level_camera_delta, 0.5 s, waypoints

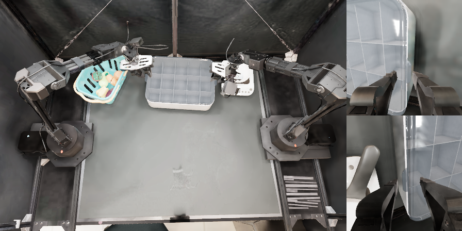R 186 975 530, -35 94 3, -93 -35 6, 41. L -123 971 553, 36 93 0, -93 36 6, 36. Camera 1069, 0 94 35, 100 0 0

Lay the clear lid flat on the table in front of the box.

R502503498500499499476 L499508499499501501476
